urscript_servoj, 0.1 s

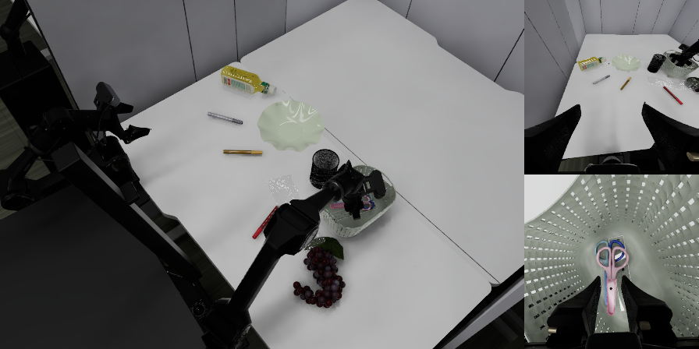R joints 16 143 -113 0 47 41, 539 -167 38, 33 7 -94, -42 -88 -21, 33. L joints -3 -2 -29 1 66 -2, 96 309 257, 85 -2 -53, 0 -100 3, 100. Camera -105 -611 1259, 32 46 -83, 82 -57 0
servoj([0.2832, 2.4936, -1.9750, -0.0086, 0.8242, 0.7188]) # right
rq_move(170) # right
servoj([-0.0552, -0.0338, -0.5034, 0.0209, 1.1529, -0.0435]) # left
rq_move(0) # left

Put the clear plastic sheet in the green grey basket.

servoj([0.2808, 2.4888, -1.9729, -0.0065, 0.8219, 0.7261]) # right
rq_move(169) # right
